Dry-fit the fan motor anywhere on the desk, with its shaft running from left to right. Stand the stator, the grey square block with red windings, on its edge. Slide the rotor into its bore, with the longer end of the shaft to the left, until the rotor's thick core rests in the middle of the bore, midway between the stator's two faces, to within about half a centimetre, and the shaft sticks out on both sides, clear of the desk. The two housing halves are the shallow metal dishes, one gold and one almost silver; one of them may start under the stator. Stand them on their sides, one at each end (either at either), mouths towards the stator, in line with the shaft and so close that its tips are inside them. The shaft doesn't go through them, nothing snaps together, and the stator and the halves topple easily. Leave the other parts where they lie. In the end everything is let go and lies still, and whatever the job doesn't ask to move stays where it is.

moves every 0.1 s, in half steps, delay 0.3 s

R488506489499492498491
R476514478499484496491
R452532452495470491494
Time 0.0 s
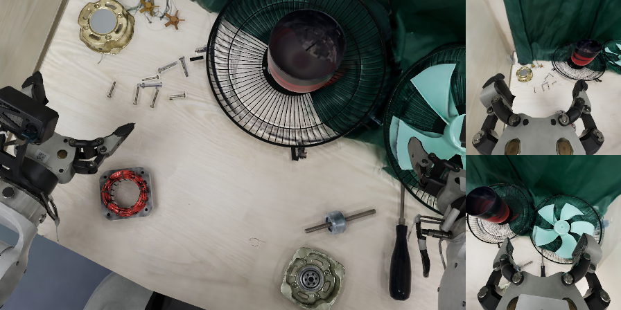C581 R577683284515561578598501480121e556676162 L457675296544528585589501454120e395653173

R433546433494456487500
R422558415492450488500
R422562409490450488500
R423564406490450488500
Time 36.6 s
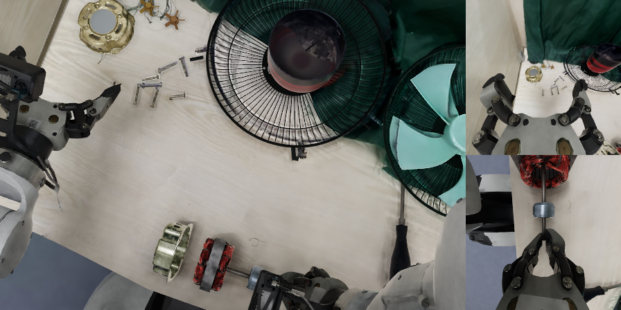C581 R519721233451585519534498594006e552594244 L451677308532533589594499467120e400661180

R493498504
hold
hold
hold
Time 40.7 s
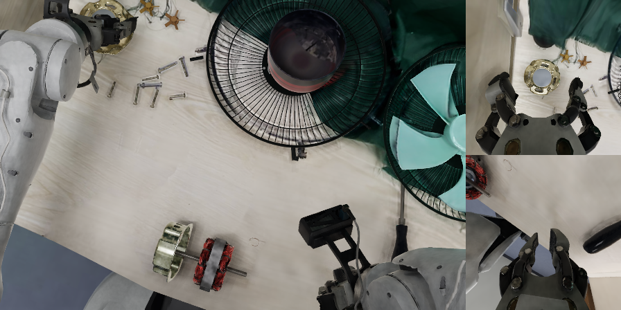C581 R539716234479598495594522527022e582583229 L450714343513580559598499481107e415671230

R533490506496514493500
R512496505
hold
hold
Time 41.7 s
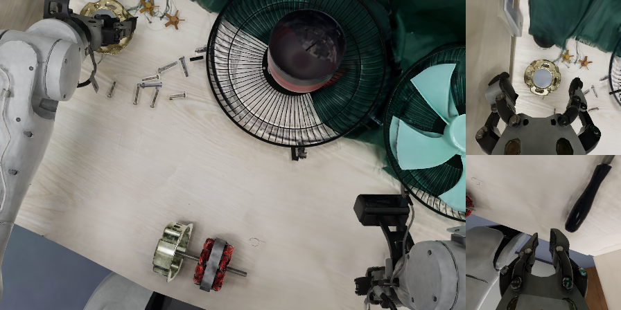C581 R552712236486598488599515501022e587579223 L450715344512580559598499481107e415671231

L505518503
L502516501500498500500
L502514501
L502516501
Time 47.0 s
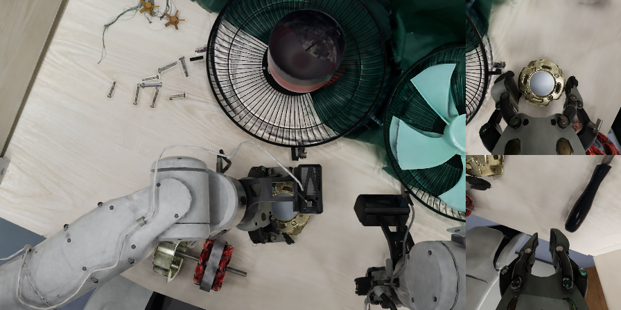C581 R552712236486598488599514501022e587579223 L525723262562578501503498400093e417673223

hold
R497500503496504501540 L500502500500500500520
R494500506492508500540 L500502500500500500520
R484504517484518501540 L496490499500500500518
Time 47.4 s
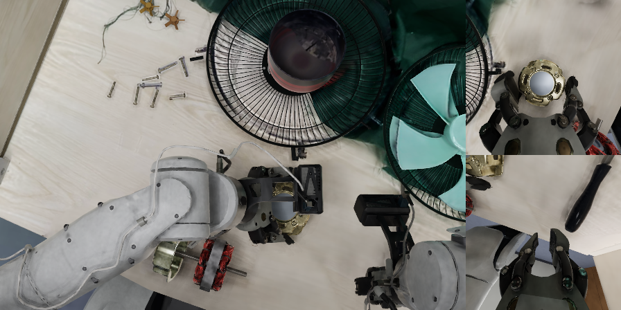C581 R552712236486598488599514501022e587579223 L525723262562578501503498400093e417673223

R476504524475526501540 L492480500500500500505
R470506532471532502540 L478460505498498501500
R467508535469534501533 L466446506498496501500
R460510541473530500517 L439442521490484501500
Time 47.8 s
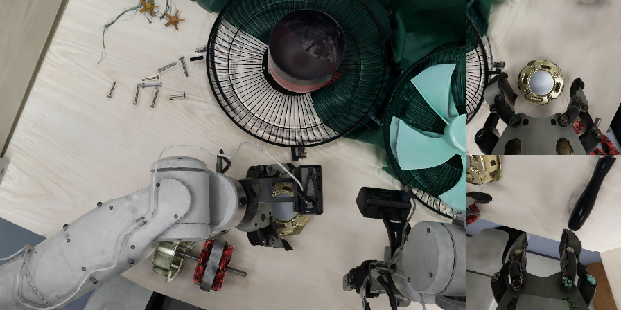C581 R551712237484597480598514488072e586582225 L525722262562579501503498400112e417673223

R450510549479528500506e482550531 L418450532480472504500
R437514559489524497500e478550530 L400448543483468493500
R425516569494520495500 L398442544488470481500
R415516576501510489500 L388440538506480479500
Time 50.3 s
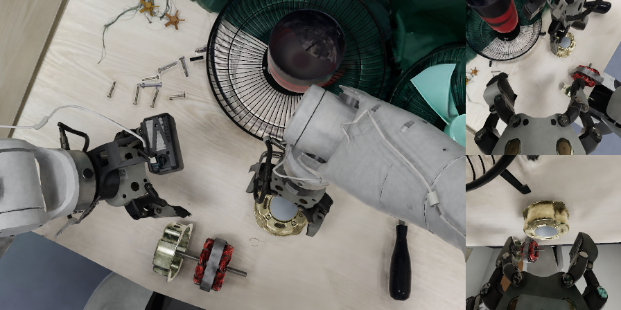C581 R521722266485593467588497452111e564605243 L484694273571568517524499403112e386661207

R502516499
R502516499
R503512497
R503506497499500498460
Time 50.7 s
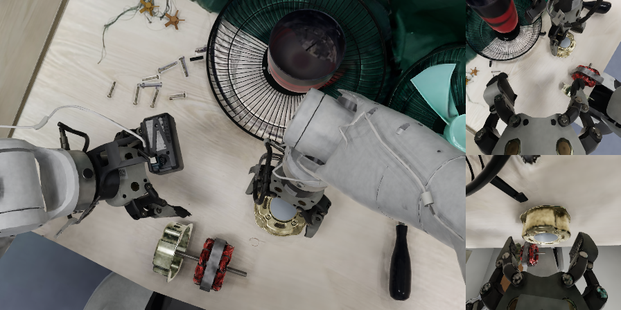C581 R521725266484593467587497452111e564607243 L484694273571568517524499403112e386661207

R504502499499500498460e492494502
R504500501500500500460
R504500501500500500460
R504500501500500500460
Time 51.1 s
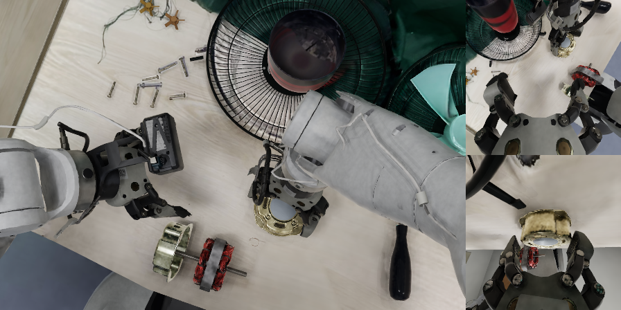C581 R521727265485593466587497451096e563609243 L484694273571568517524499403112e386661207

R504500501500500500460
hold
hold
hold
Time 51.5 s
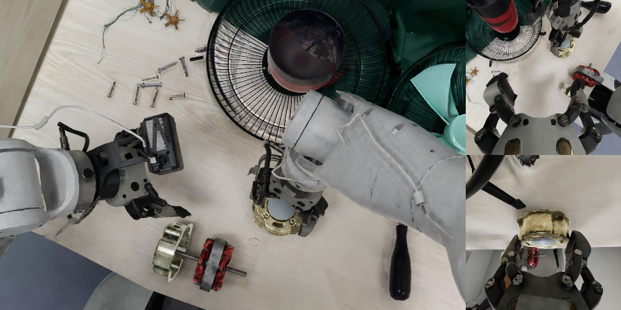C581 R521727265484593466587497451092e562608244 L484694273571568517524499403112e386661207

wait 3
R500484500502498499490
R499466498504496501490
R498466494516482504490
R497476490528466504490
R497486482533458505490
R498488480535458504490
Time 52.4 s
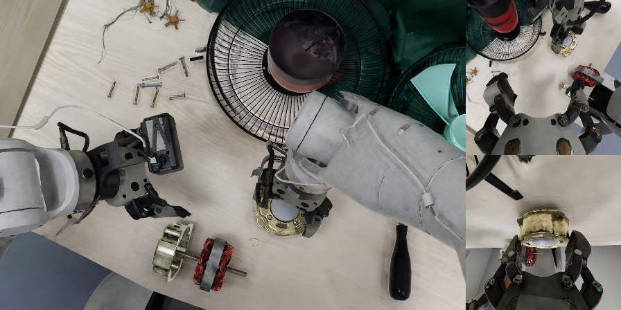C581 R522724265486594469589498454092e564604243 L484694273571568517524499403112e386661207

R502492479537458503490e532472482
R499492477537458503490e532480482
R493490477537460505490
R495490476539462505490
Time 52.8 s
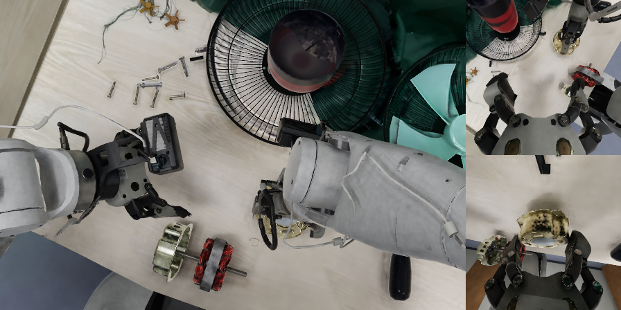C581 R522721263490599490598508483092e568596241 L484694273571568517524499403112e386661207

R499492475539464505490
R499494475539464505490
R497496476540464507490
R497496476540466507490e523524493
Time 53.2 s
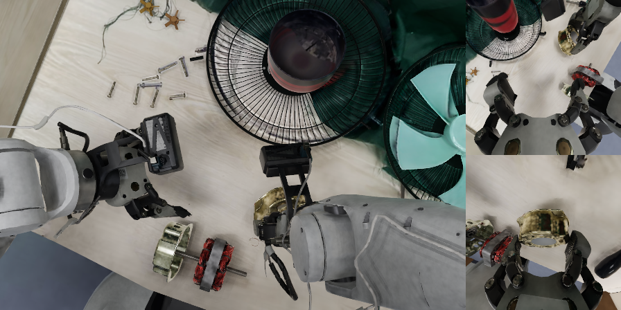C581 R521719259486598517598511515092e572593238 L484694273571568517524499403112e386661207

R496498472539466511490e527534492
R494498473536464514490
R496500472534464517490
R495500476533464519490
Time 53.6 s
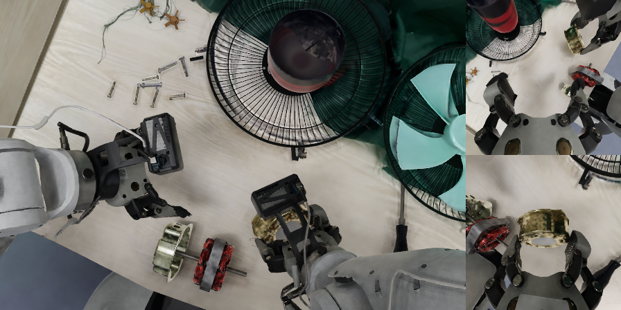C581 R521717256474587542590507543092e575595237 L484694273571568517524499403112e386661207

R498502473529464520490
R496500474528462523490
R497498470527462527490e521550487
R496496466526462530490e523554485
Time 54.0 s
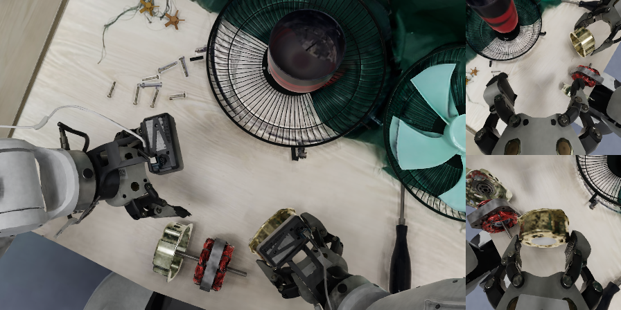C581 R519716251450569552574503567092e578602236 L484694273571568517524499403112e386661207

R496494453520462531490
R491488442518462532490
R482502449512472526490
R473518460506480519490e507558483
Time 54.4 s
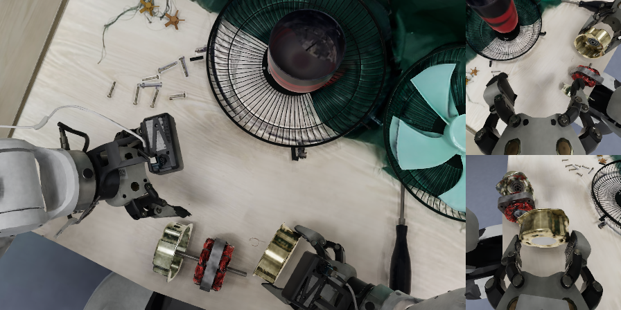C581 R518714244423546545551501586092e581612234 L484694273571568517524499403112e386661207

R469522480504488511490e507546483
R473524502
R483512505
R490502501
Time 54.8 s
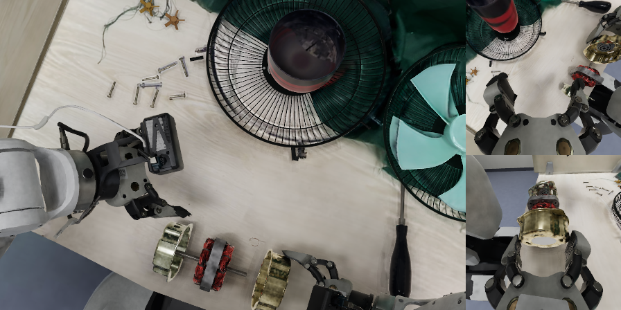C581 R516715235410529532534501594092e582622232 L484694273571568517524499403112e386661207

R494498502
R494498502
R494498502
R494498502
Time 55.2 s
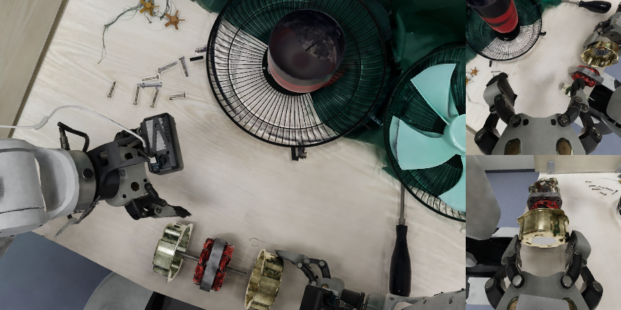C581 R514718235409528532533501594092e582626231 L484694273571568517524499403112e386661207

hold
hold
hold
hold
R498500501
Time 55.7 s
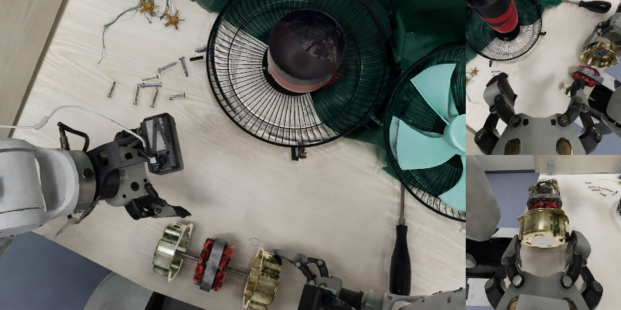C581 R513717235409527532533501594092e582626232 L484694273571568517524499403112e386661207

R496500501
R490502503
R487504504
R490502503e508504493
R492502502e510504493
R491502505500504500490
R491502505
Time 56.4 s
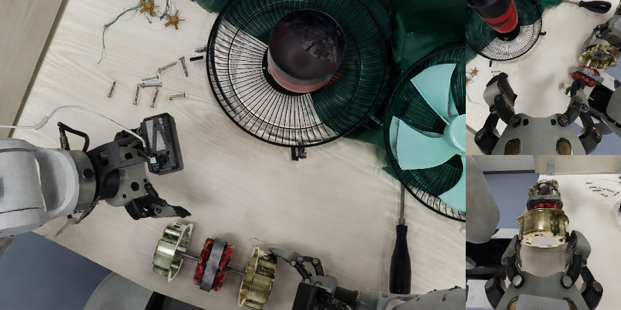C581 R512718236409527532533501594092e581626232 L484694273571568517524499403112e386661207

R490502503
R489504504
R490504503
R497506503
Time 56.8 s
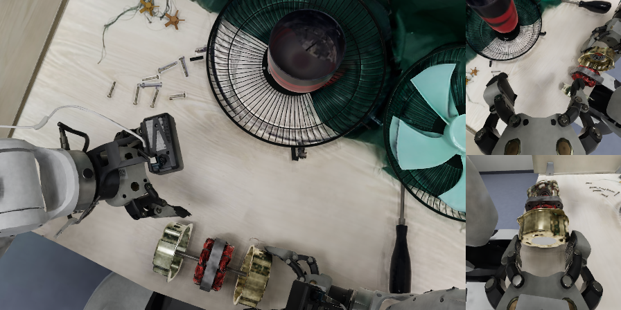C581 R509718236410528533534501594092e582627231 L484694273571568517524499403112e386661207

R501508502
R500508500
R500508500
R500508500
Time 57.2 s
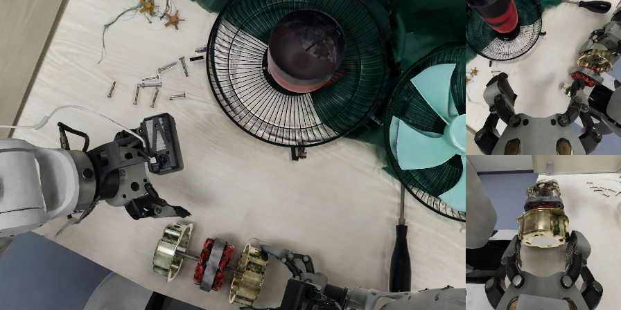C581 R508719237410528533535501594092e581628231 L484694273571568517524499403112e386661207

R500508500
R500500500
R500500500500500500490
hold
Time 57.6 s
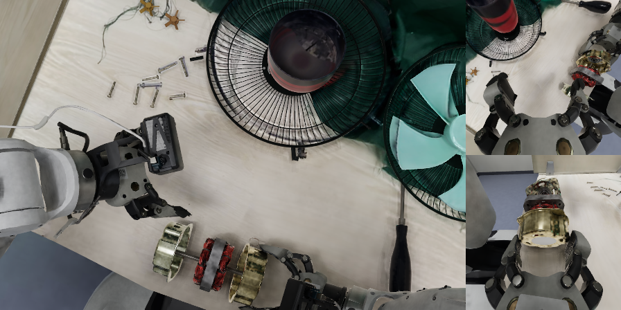C581 R508720237409527533535501594092e581629231 L484694273571568517524499403112e386661207

hold
hold
hold
R500500500500500500524
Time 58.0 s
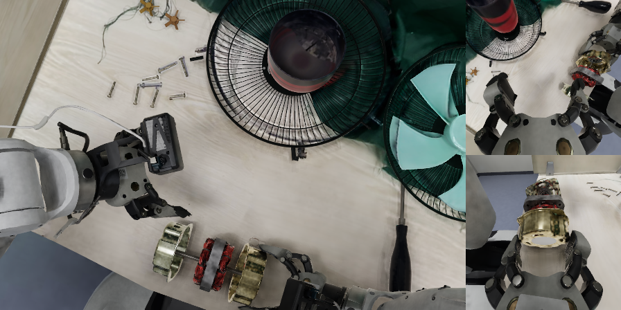C581 R508720237409526533535501594092e581629231 L484694273571568517524499403112e386661207

R500500500500500500524
R500500500500500500521
R500500500500500500506
hold
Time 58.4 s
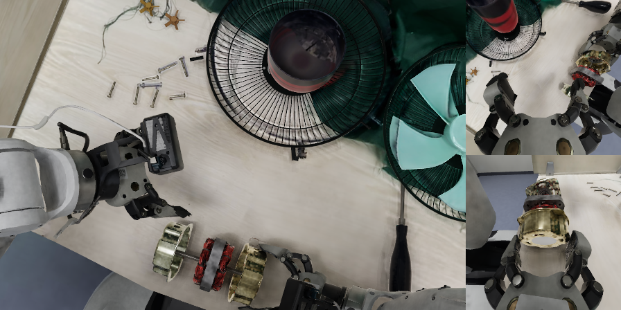C581 R508720237409526533535501594102e581629231 L484694273571568517524499403112e386661207

hold
hold
R506494498
R511486496
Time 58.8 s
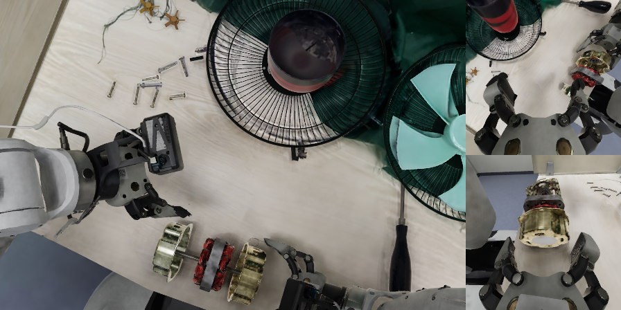C581 R508720237409526533535501594116e581629231 L484694273571568517524499403112e386661207

R524466495
R531452493
R535430498502488499500
R536414501502478499500
R531422511501476498500e516410499
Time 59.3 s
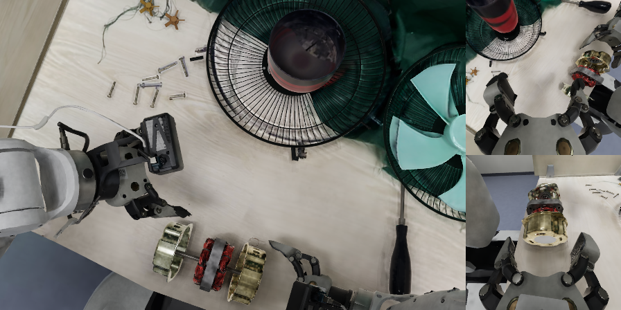C581 R509717236409526533534502594116e582627231 L484694273571568517524499403112e386661207

R522438510501478498500e515428493
R512466511502490499500
R504488507
hold
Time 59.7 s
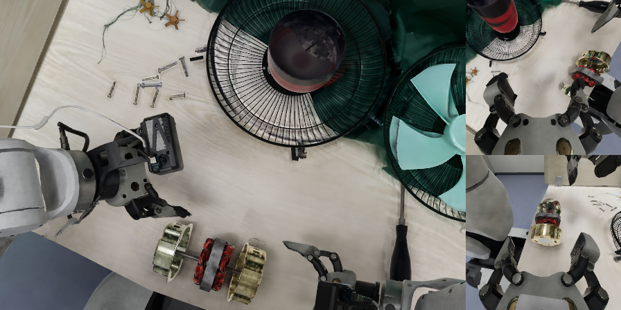C581 R516701235405527519520502598116e585610232 L484694273571568517524499403112e386661207

hold
hold
hold
hold
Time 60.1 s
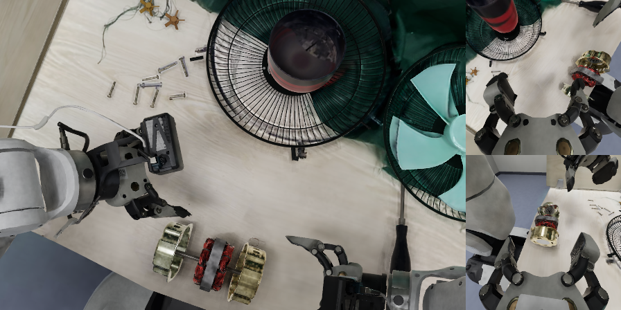C581 R517698237405527516517501598116e586606231 L484694273571568517524499403112e386661207

hold
hold
hold
hold
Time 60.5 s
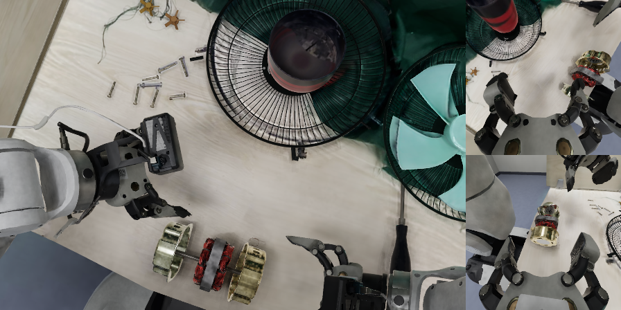C581 R517698237405527516517502598116e586606231 L484694273571568517524499403112e386661207

hold
hold
hold
hold
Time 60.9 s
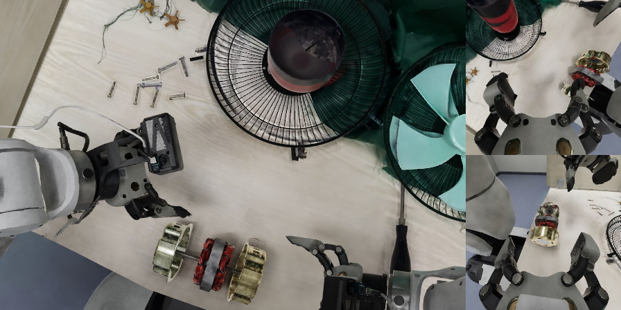C581 R517698237405527516517502598116e586606231 L484694273571568517524499403112e386661207

done
